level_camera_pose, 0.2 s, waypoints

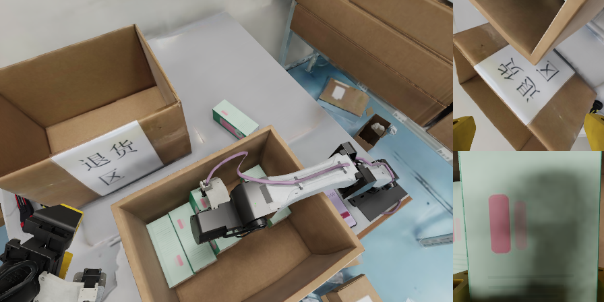R -33 660 148, -36 91 21, 85 22 48, 67. L -256 407 57, 8 73 68, -38 65 -66, 82. Camera 777, 0 88 47, 100 0 0
R492665287464591521585522548067 L436602264508573568462565434082

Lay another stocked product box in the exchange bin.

R497668288474593524586512549027 L436602264508573567461565434082
